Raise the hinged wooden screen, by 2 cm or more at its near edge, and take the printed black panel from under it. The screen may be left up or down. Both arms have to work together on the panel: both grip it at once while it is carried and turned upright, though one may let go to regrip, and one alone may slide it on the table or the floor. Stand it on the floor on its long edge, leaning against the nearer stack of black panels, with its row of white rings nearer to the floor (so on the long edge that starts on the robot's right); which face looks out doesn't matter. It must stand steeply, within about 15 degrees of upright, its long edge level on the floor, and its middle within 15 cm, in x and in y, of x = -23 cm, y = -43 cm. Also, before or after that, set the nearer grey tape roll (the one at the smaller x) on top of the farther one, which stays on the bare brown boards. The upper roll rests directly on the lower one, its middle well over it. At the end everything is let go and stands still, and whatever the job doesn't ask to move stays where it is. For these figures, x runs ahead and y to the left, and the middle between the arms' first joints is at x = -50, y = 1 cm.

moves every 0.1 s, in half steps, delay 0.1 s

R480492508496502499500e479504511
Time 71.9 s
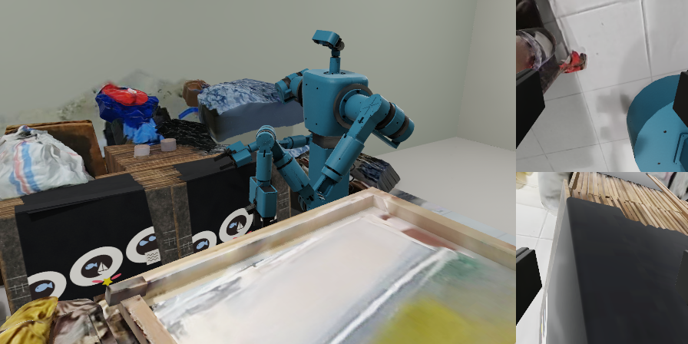C520 R449687792412533467457472586073e579673854 L505674587496600500467499594072e551657599

R432472533490506498500e423510540
R378436559481512499500e359508569
R347400580477516500500e321492587
R346376588476518502500e319468586
R372376585482518502500e349454574
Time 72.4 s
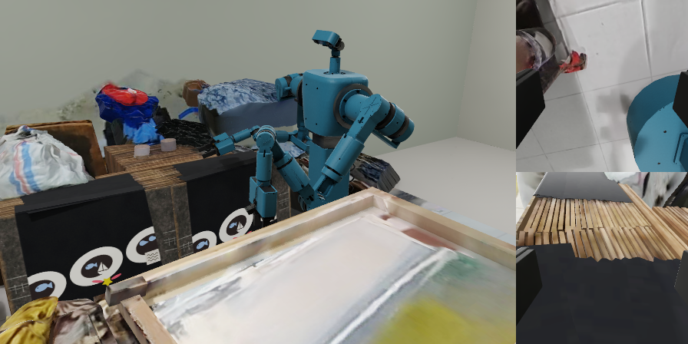C520 R424673804410531470466490593072e554673866 L505674587496600500467499594072e551657599

R423410559490512503500e405460548
R470458523497504503500e465482519
R493494506
hold
hold
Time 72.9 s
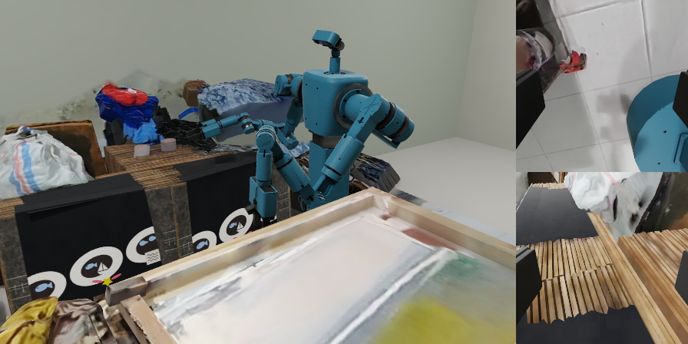C520 R410658815407528475473496596072e533666876 L505674587496600500467499594072e551657599

hold
R489506507501502498500e489496502
R458518527502508488500e454484509
R421528558503516480500e415466517
R393520599505526474500e390442527
R386504641505536470500e381420533
R394476676502544473500e391404536
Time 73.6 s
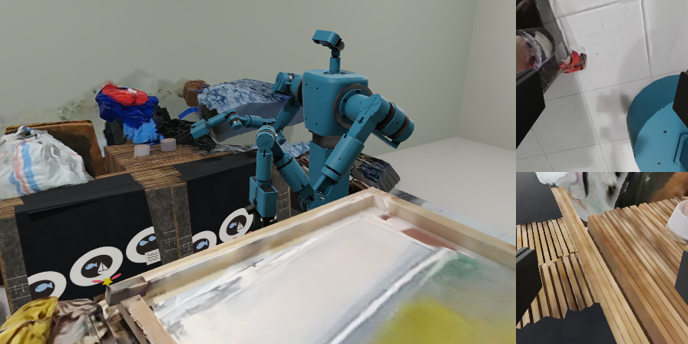C520 R392665830411545490487498599072e517658880 L505674587496600500467499594072e551657599

R422454693498548476500e414400536
R453444685493548478500e436406534
R478446652491540484500e458422527
R493462593495524492500e479452518
R499482536499510497500e493482506
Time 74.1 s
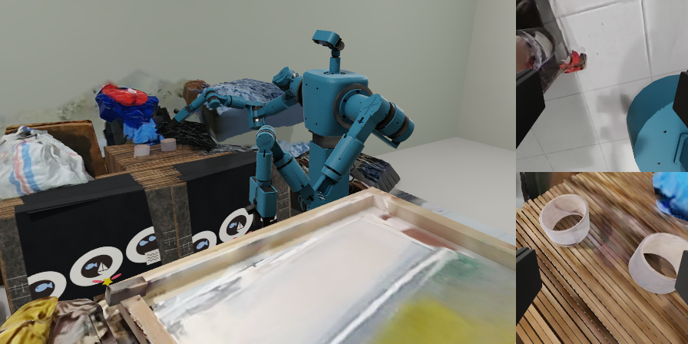C520 R379657871424563518524501597072e499637887 L505674587496600500467499594072e551657599

R499494508
hold
hold
hold
R496514511497498497500e505498504
R488550538492496493500e513498511
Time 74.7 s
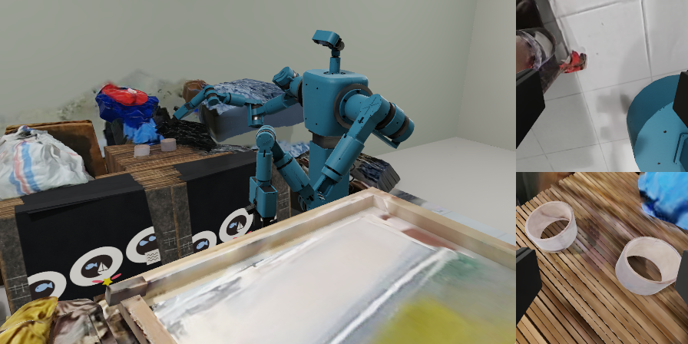C520 R378655876426564521528501596072e498634889 L505674587496600500467499594072e551657599

R484580573486494491500e523498517
R488594607481498493500e528496521
R493582623479504499500e528494521
R499560619483506505500e523494517
R503534584492508505500e517496513
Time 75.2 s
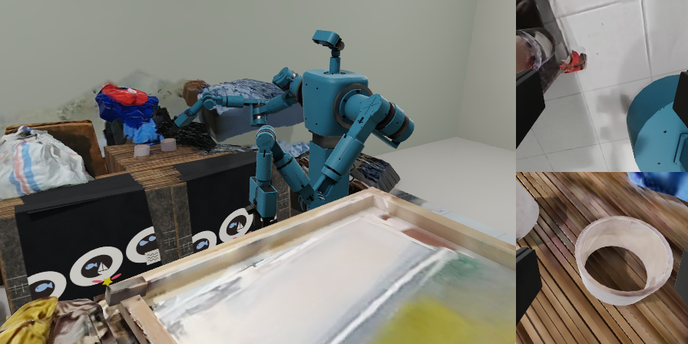C520 R374675898428569508525514596072e503633892 L505674587496600500467499594072e551657599

R504514536e507498505
R502502507
hold
hold
hold
R494508504500498500463
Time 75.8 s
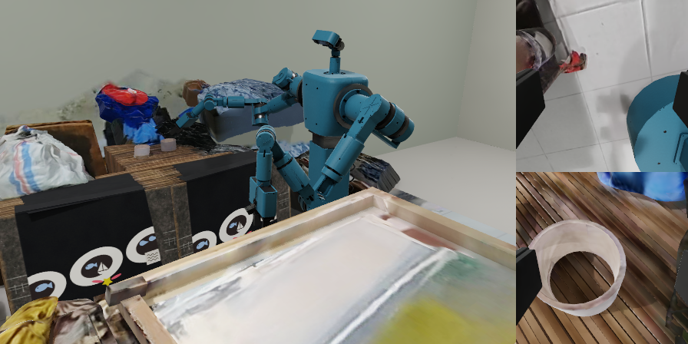C520 R375678906427568509528517594072e504633893 L505674587496600500467499594072e551657599

R489518507500498500463
R485518505498500499475
R486516503500500500491
R488512504e490488498
R490512503e490484503
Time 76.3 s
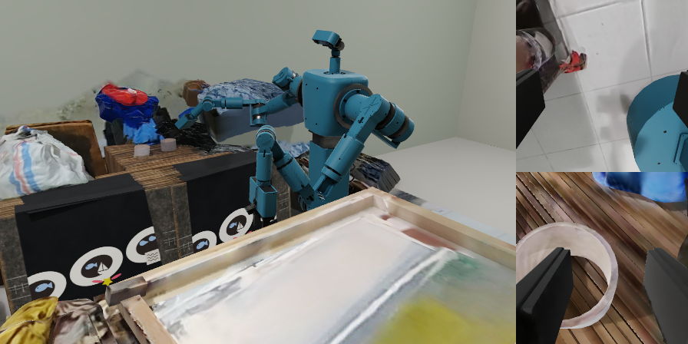C520 R372681907427568508527517595038e502634892 L505674587496600500467499594072e551657599

R493510506
R492510504
R494510504
R496508500
R496508500e495486502
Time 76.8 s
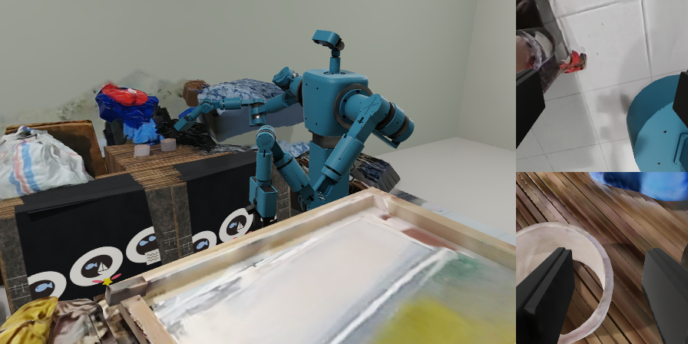C520 R370684909427568509527517595036e500632891 L505674587496600500467499594072e551657599

R496510500e494482504
R499508502
R499502504
R497506501
R498506499
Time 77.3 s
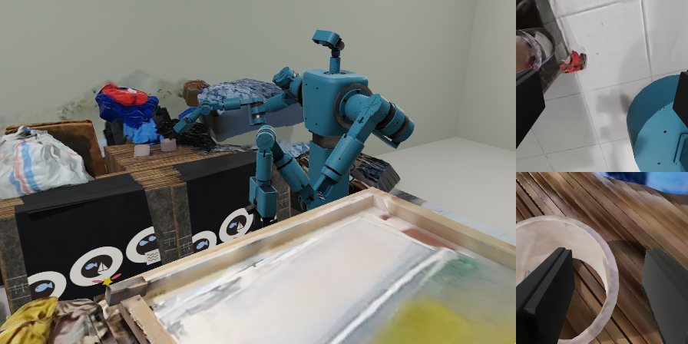C520 R370686908427568509527517595036e499631891 L505674587496600500467499594072e551657599

R498504499e495488502
R497506501e494484504
R498506499
R499504502
R497504501
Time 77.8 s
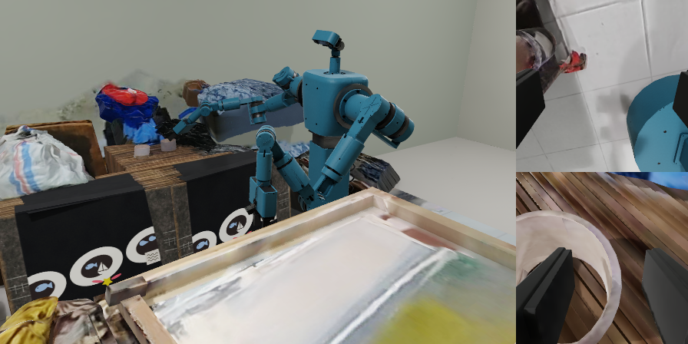C520 R369688908427568509527517595036e499629891 L505674587496600500467499594072e551657599

R497504501
R497504501
R498506499e495488502
R498506499e495486502
R500504500501500498463
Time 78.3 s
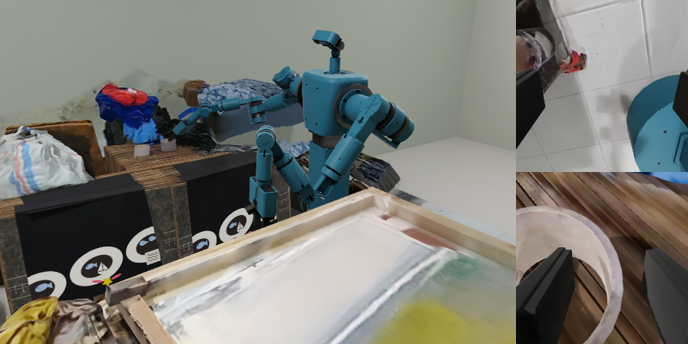C520 R368690908427568508527517595036e498629891 L505674587496600500467499594072e551657599

R499498502500500500463
R498498499500500500476
R500500500500500500489
R500500500500500500489
R500500500500500500489
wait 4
R501480503
R501462503
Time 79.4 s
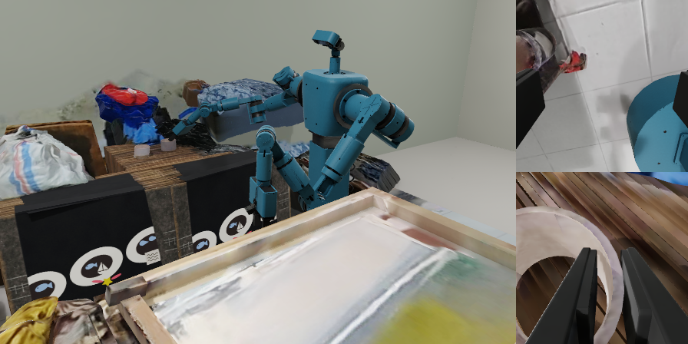C520 R368689908428569508527517595012e497627891 L505674587496600500467499594072e551657599

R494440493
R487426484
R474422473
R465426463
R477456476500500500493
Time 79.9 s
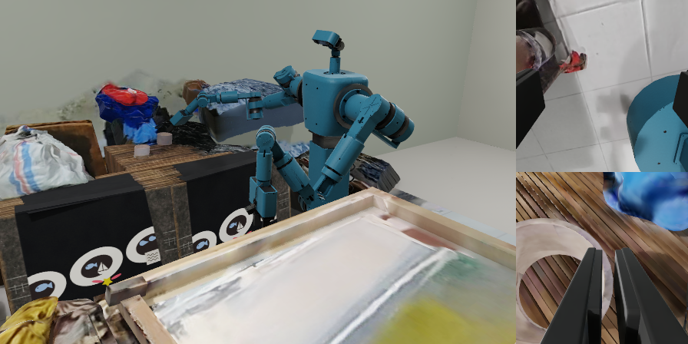C520 R365672906428569509528516595003e496623892 L505674587496600500467499594072e551657599

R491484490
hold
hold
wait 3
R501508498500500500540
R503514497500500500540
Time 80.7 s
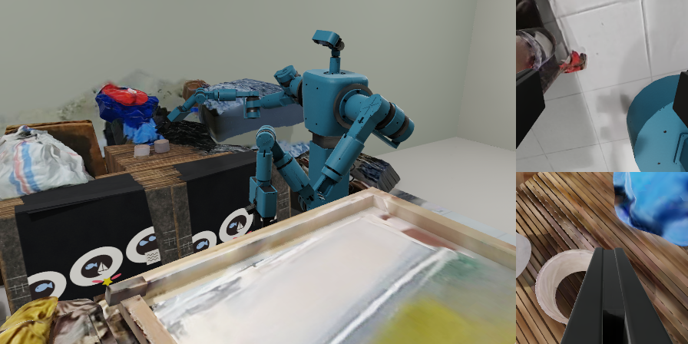C520 R363668903428568509528517595005e493622891 L505674587496600500467499594072e551657599

R503516497500500500540
R503516499500500500539
R503514497500500500523
R503512497500500500508
R503510499
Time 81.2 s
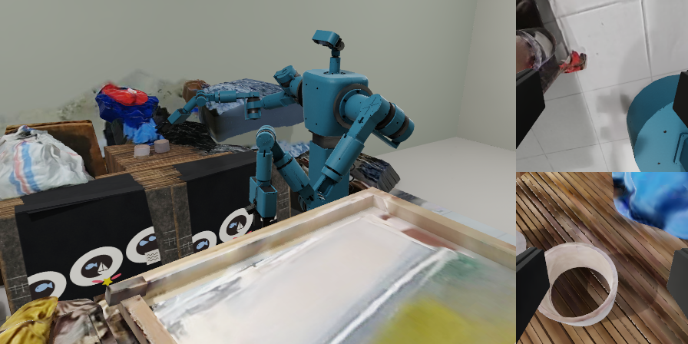C520 R364672903428568509528516595064e494623891 L505674587496600500467499594072e551657599

R503510499
R501508498
R501508498
R501508498e502492505
R503508499e502492505
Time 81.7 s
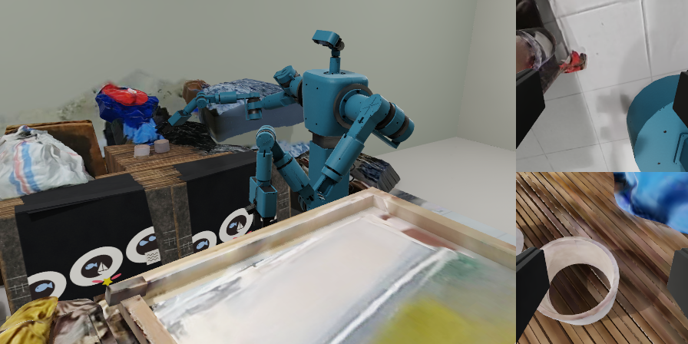C520 R364675902428569509528517595064e494623891 L505674587496600500467499594072e551657599

R504506501
R502504501
R501506498
R501506498
R501506498
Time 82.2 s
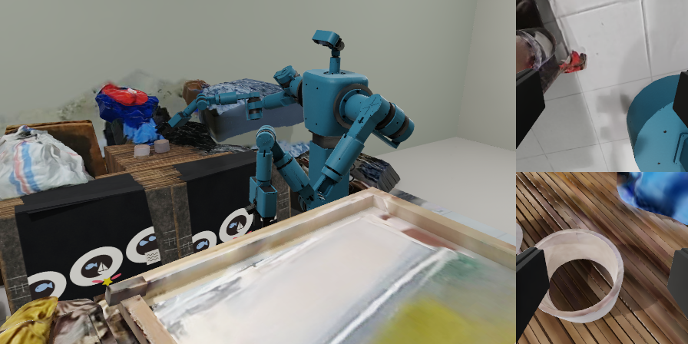C520 R364676901428569509527516595064e494623891 L505674587496600500467499594072e551657599

R501506498
R501506498
R501506498
R503506499
R502506501
